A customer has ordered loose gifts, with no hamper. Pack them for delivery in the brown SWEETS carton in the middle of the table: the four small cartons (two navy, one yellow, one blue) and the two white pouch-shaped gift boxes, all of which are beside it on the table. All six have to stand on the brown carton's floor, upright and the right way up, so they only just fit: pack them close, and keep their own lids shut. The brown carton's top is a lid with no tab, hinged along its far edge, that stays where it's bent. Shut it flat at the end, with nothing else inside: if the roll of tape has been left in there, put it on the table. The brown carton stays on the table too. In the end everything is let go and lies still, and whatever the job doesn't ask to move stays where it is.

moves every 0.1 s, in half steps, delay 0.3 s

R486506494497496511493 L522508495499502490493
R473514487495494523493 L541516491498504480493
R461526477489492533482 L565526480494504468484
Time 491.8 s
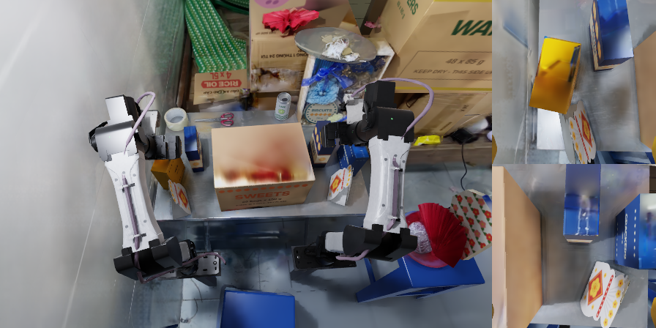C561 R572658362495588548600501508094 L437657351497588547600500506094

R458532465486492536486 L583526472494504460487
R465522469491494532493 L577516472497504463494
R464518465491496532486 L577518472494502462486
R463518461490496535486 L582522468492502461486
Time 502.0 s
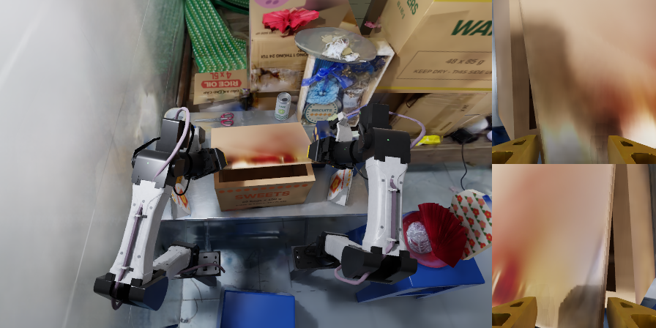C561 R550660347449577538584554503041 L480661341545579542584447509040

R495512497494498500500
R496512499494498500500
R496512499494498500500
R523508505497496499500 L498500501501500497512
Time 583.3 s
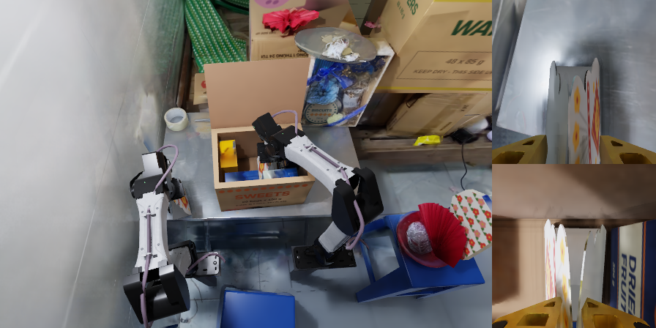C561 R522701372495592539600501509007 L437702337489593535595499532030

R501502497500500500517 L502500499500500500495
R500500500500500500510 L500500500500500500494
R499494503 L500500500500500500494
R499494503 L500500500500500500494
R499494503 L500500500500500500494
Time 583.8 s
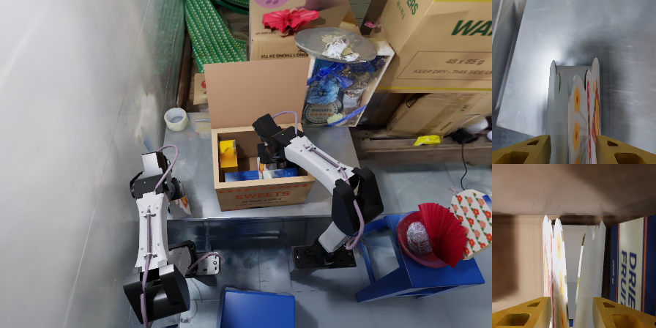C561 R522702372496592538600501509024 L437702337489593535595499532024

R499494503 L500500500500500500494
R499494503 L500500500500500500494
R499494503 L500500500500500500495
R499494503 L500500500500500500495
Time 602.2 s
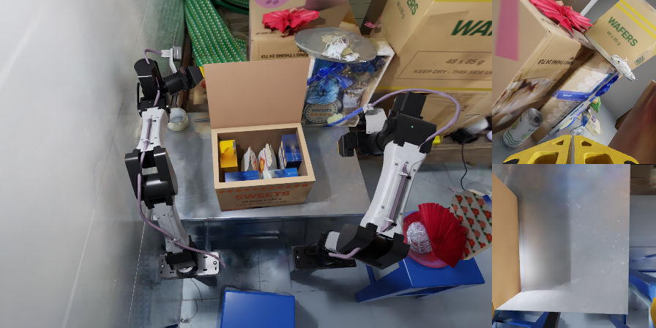C561 R585661356497589546600501506094 L470643418586500550536431437000

L525530513491504499500
L519532513491504499500
L514532512491504499500
L510532512491504499500
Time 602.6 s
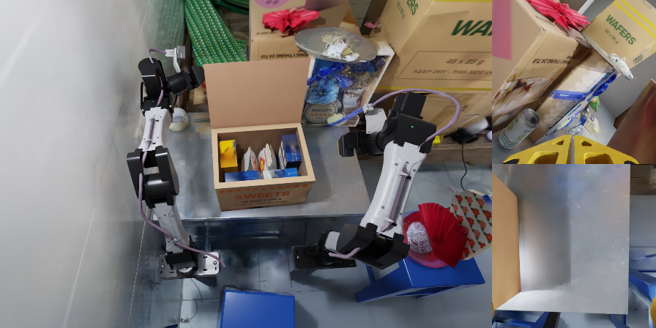C561 R585661356497589546600501506094 L473643419587500549536431437000

L510532512491504499500
L510532512491504499500
L507528510493504498500
L504520507493502498500
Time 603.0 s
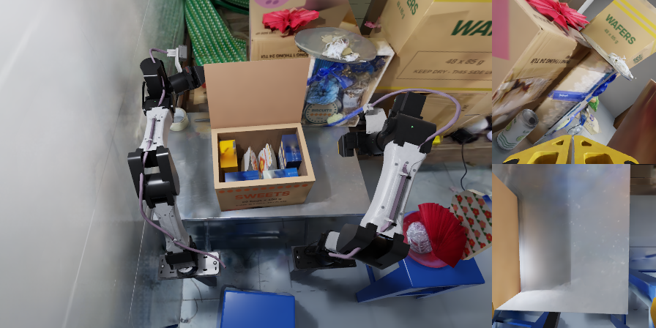C561 R585661356497589546600501506094 L474643419587500549535431437000

L503506501
L501498497
L501496497
hold
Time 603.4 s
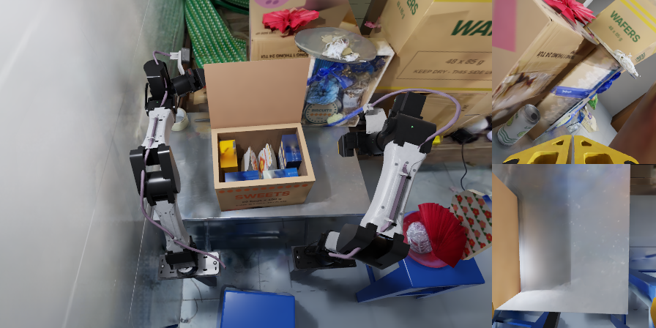C561 R585661356497589546600501506094 L475647420587501549534428439000

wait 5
L502474480509496508500
L503452461514492517500
L506426427518488530500
L509396401524486543500
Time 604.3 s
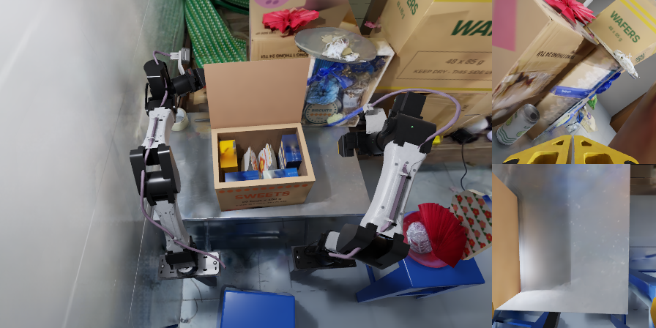C561 R585661356497589546600501506094 L475648420587502548534426442000

L511398394529488545500
L511414400533492546500
L512444410523494541500
L510474417516494537500
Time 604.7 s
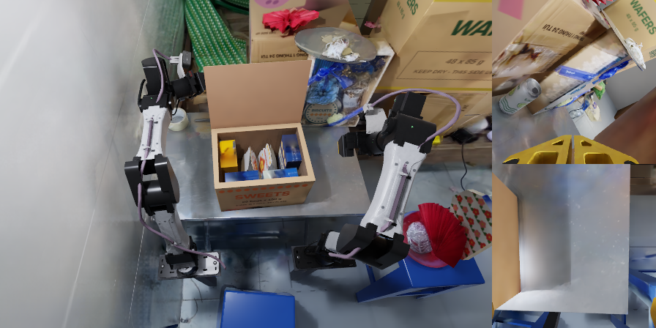C561 R585661356497589546600501506094 L476643408583519552547425453000

L508488418510494532500
L506498412506494532500
L504504432505496523500
L502518439503496522500
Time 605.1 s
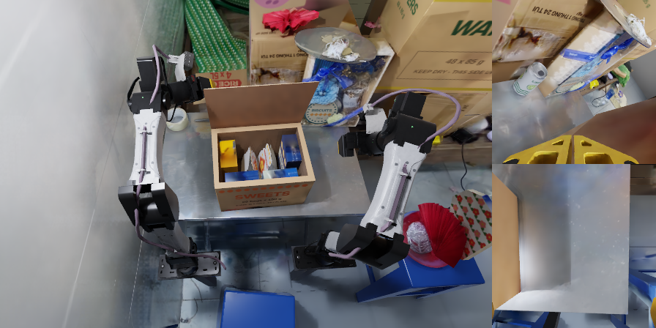C561 R585661356497589546600501506094 L478638393577532555560435453000

L502536432496496522500
L504544419493494523500
L502528439498496520500
L500532439500494521500
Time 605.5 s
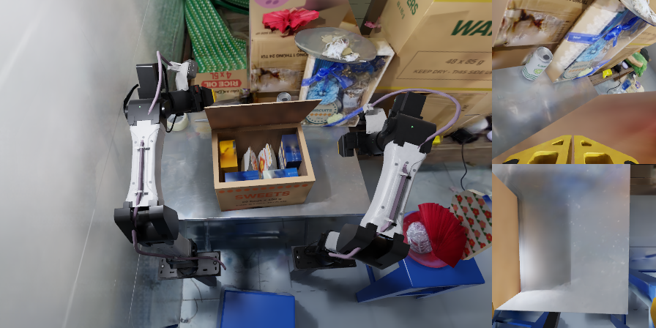C561 R585661356497589546600501506094 L479639382572542555568441456000

L499548437497494524500
L500564427493492525500
L496544449498494520500
L494550454496494522500
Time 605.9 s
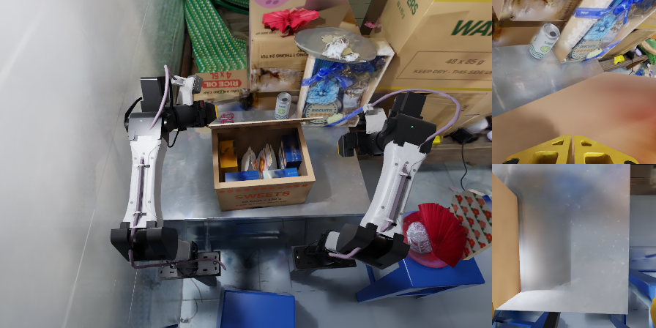C561 R585661356497589546600501506094 L481643372568549555573445459000

L495564451495494523500
L499578442491492526500
L497578442492492528500
L496580447492490528500
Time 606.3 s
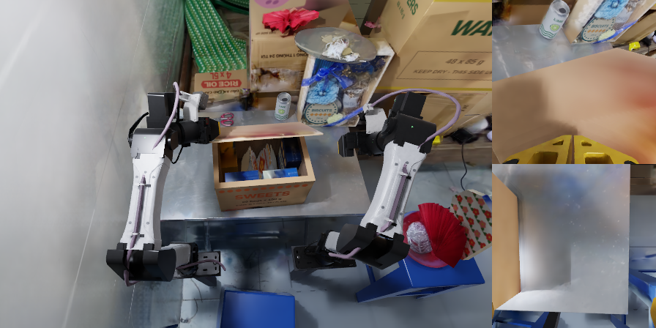C561 R585661356497589546600501506094 L482649363561556555579451462000

L491566465493490523500
L489572472490488522500
L489572478492488521500
L490566480493490519500
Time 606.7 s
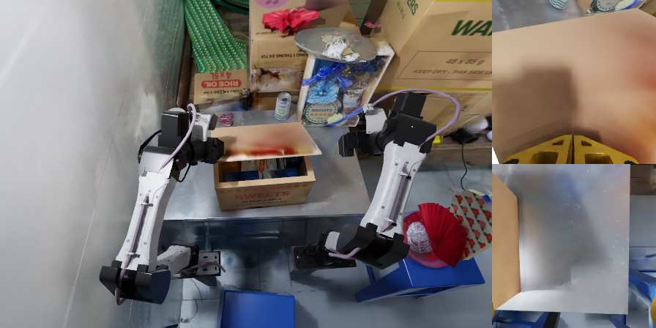C561 R585661356497589546600501506094 L484660354554566553584460464000

L491556486496492514500
L494548487497494509500
L496546487496496508500
L496540489497496505500
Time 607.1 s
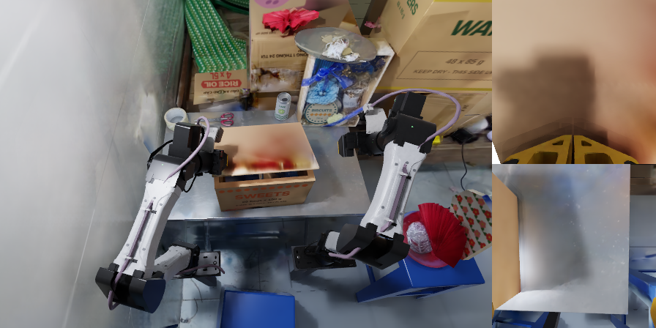C561 R585661356497589546600501506094 L484670350545573551589467468000

L496534489
L495528491
L496526493
L495528497501498502500
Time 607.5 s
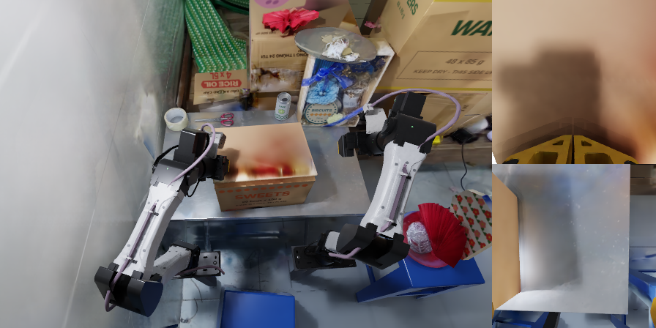C561 R585661356497589546600501506094 L485674348544575549590468469000

L495530497
L496528499503498501500
L495522497
L494516495
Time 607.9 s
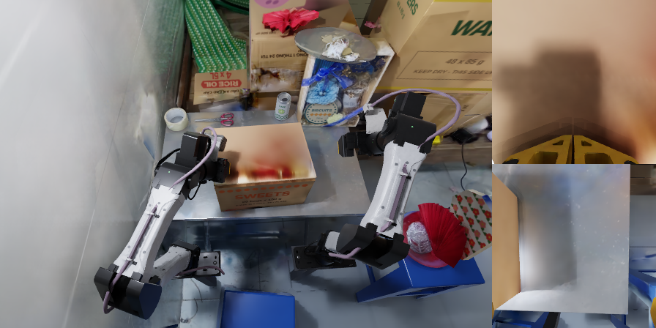C561 R585661356497589546600501506094 L485677348544575549590469469000

L494514495
L495514497
L495512497
L494512495
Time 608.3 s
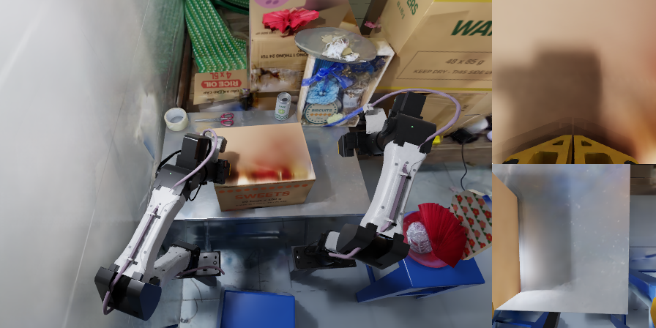C561 R585661356497589546600501506094 L486678348544575550590469468000

L495510497
L496506499
L498504501
hold
hold
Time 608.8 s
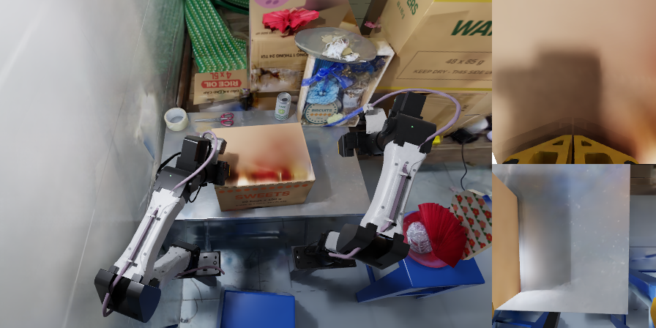C561 R585661356497589546600501506094 L485680347543575550590469469000

L501482502
L501462504501502497500
L498442501503502497524
L497428503507504496524
L483420493505504496540
L468412485505504496540
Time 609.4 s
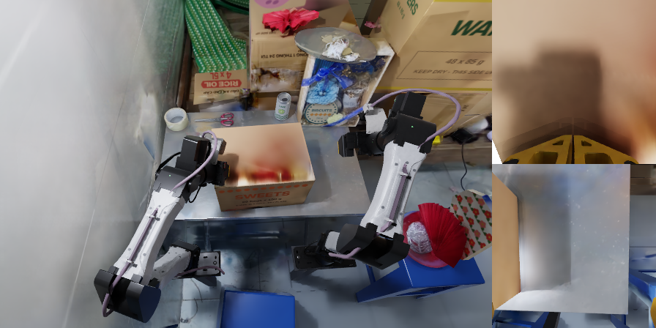C561 R585661356497589546600501506094 L485678347543575550590469469006

L462418480504504499540
L463428476502506499536
L481454485502508499523
L497470497504508499507
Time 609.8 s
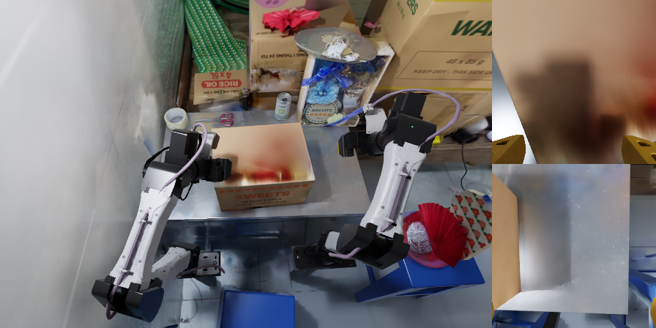C561 R585661356497589546600501506094 L479666344541575551591470472071

L504484501503508497500
L504486501501506497500
L504486501501506496500
L504486501501504496500
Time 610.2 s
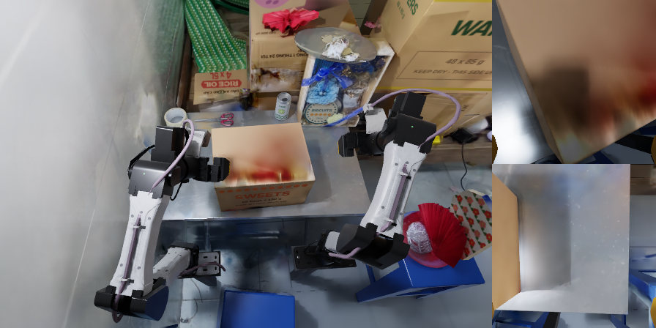C561 R585661356497589546600501506094 L476662342541576551591471471093

L503488501
L503492501
L502496499
hold
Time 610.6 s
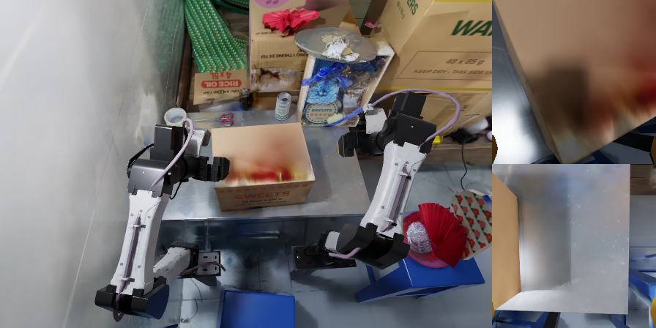C561 R585661356497589546600501506094 L476661342542575551590470470093

hold
hold
hold
hold
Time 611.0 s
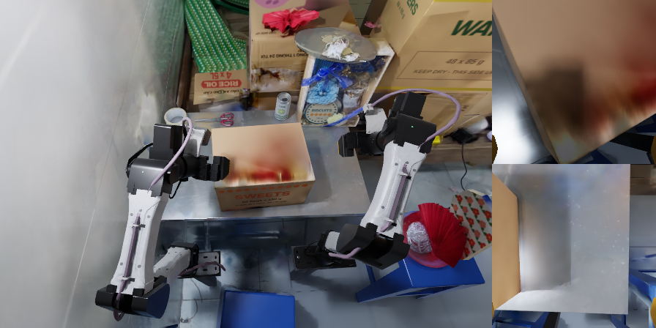C561 R585661356497589546600501506094 L477660342543575550590469469093

hold
hold
hold
hold
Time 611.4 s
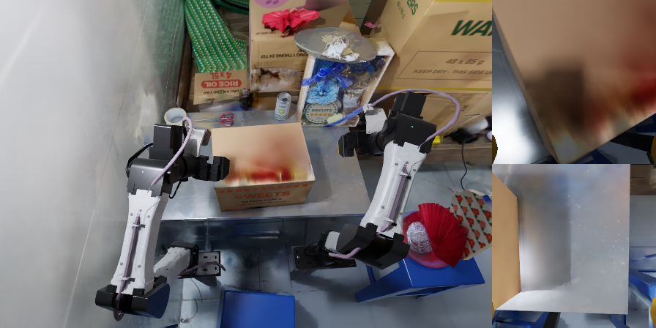C561 R585661356497589546600501506094 L477660342543575550590469469093

hold
hold
hold
hold
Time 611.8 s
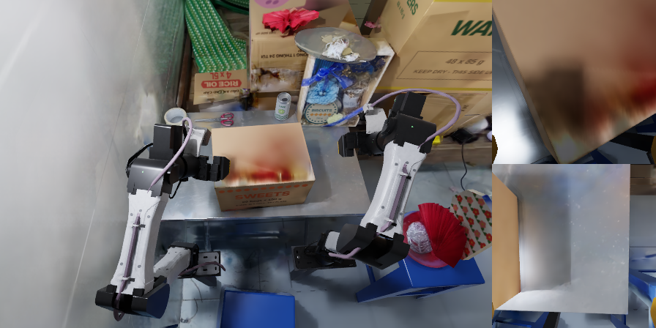C561 R585661356497589546600500506094 L477660342543575550590469469093

hold
hold
hold
hold
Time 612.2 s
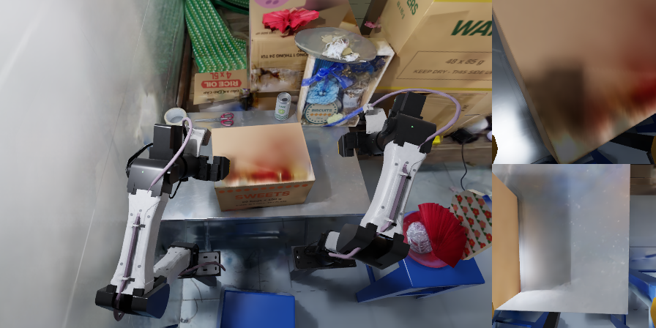C561 R585661356497589546600501506094 L477660342543575550590469469093

done
